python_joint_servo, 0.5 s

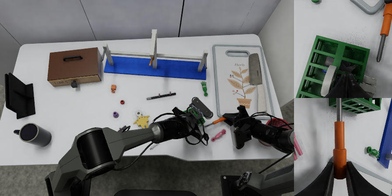R joints -38 101 -20 -91 -50 -62, 259 -286 40, 51 57 -65, 63 27 73, 14. L joints -64 123 -85 20 32 -27, 239 -146 56, 30 -37 -88, -78 -63 0, 0. Camera 3 -5 844, 40 4 -92, 0 -100 -4
right.servo_j([-0.660, 1.760, -0.345, -1.590, -0.865, -1.088])
right.gripper.move(0.014)
left.servo_j([-1.125, 2.146, -1.486, 0.357, 0.552, -0.469])
left.gripper.move(0.000)

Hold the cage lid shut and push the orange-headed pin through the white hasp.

right.servo_j([-0.610, 1.760, -0.354, -1.565, -0.847, -1.070])
right.gripper.move(0.000)
left.servo_j([-1.128, 2.168, -1.463, 0.362, 0.567, -0.472])
